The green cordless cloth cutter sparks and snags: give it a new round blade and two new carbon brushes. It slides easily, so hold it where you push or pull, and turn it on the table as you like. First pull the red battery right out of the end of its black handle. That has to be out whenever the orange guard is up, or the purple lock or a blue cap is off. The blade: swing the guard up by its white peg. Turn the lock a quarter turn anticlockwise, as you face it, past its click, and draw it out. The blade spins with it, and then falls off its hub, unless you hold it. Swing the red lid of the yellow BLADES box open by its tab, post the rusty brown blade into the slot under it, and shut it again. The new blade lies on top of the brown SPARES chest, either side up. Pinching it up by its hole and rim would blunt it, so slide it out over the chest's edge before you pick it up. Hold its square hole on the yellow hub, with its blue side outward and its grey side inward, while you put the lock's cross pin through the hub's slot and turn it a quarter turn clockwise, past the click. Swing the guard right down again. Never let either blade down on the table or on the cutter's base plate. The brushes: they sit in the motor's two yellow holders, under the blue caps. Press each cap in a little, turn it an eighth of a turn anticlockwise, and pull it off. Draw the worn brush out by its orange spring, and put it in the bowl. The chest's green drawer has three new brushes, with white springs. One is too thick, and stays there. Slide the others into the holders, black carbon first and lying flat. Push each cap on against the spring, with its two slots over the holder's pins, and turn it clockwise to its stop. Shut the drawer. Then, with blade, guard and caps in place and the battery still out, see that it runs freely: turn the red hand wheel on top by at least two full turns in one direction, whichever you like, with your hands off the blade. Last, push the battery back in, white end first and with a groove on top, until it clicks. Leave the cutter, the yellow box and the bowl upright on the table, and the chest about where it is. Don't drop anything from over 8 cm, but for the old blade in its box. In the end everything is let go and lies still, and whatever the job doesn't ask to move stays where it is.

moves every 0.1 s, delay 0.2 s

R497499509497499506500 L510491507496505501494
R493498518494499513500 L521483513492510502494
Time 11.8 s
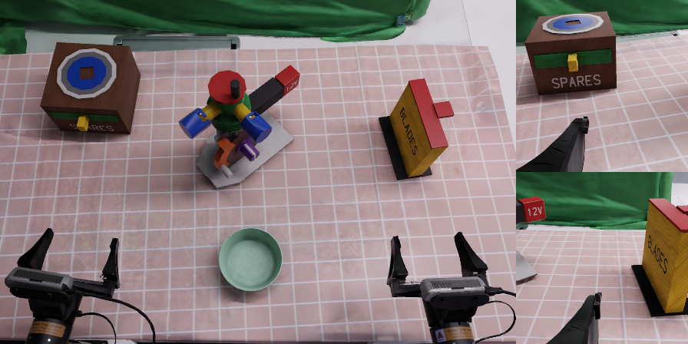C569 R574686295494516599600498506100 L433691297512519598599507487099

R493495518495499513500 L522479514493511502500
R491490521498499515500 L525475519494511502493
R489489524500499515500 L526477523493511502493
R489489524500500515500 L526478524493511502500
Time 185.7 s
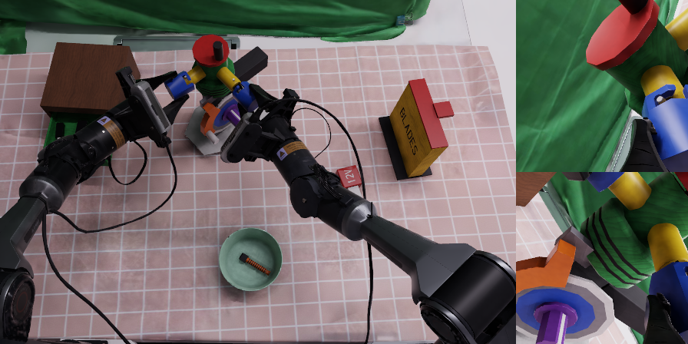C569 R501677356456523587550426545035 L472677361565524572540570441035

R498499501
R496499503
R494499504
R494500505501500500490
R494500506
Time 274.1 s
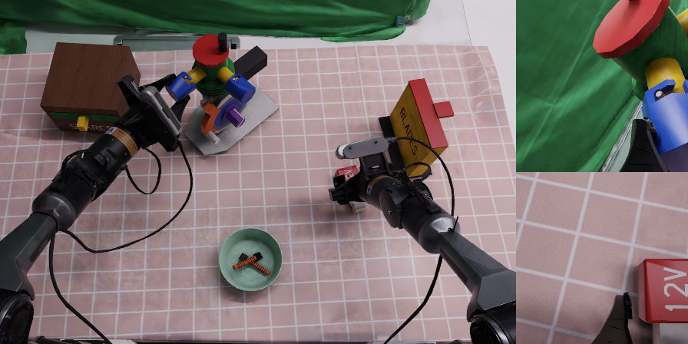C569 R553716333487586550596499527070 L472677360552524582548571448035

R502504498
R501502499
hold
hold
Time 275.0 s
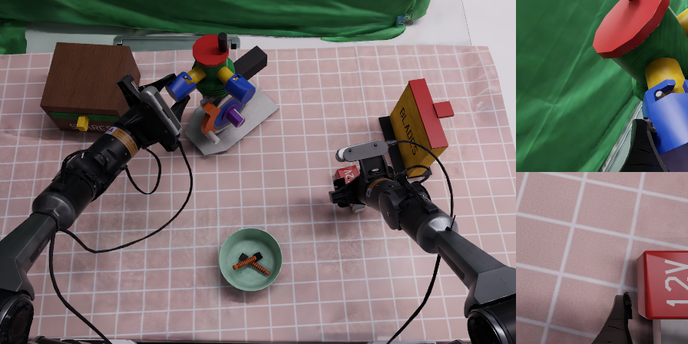C569 R554720332487587548596499526070 L472677360552524582548571448035

R495513517
R496504514
R497498510
R498496507
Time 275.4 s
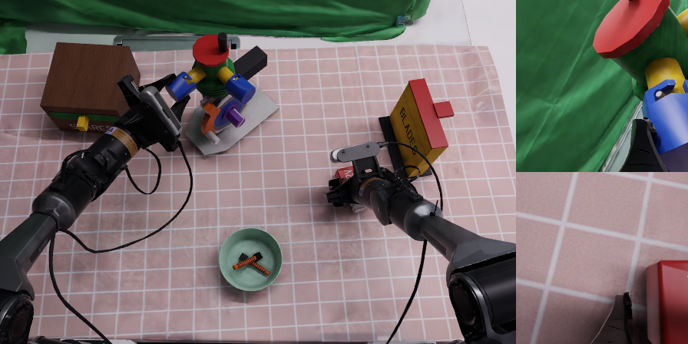C569 R553728335488587547596499526070 L472677360552524582548571448035

R499496505
R499496505
R499496505
R499496505501500501460
R499498503500500501460
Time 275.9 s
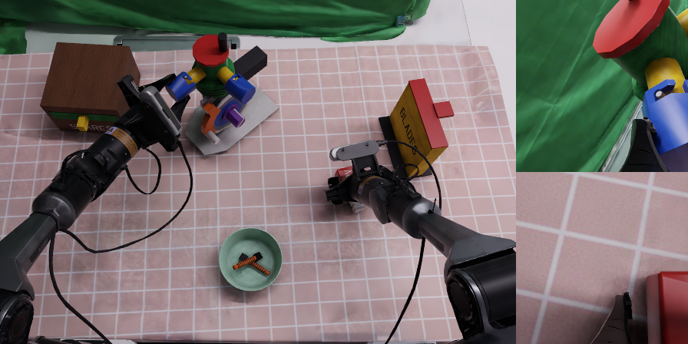C569 R553728336488587548596499526070 L472677360552524582548571448035

R499499501500500501460
R499500499500500500460
R500500499500500500460
R500500499500501500460
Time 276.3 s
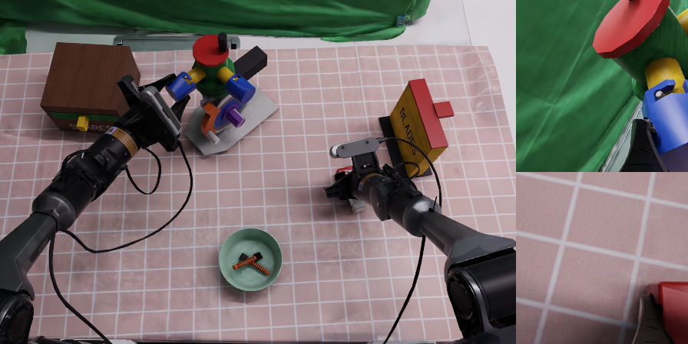C569 R552727338487586549596499527042 L472677360552524582548571448035

hold
hold
R499487499
R499474498
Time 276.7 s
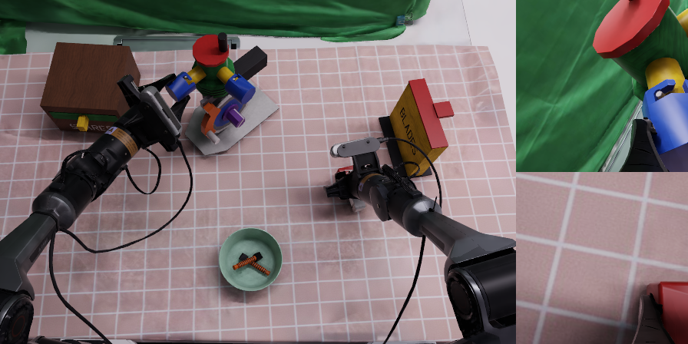C569 R553727338488586549597500525042 L472677360552524582548571448035

R500476499
R499483501
R498492501
R499494501
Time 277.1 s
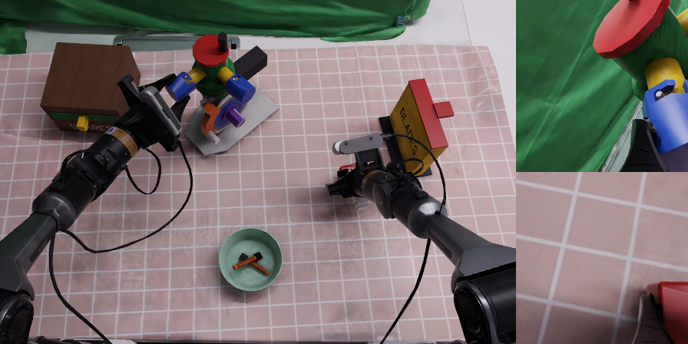C569 R553722337488587548597499525042 L472677360552524582548571448035

R498494502
R498494502
R498495502
R499497501
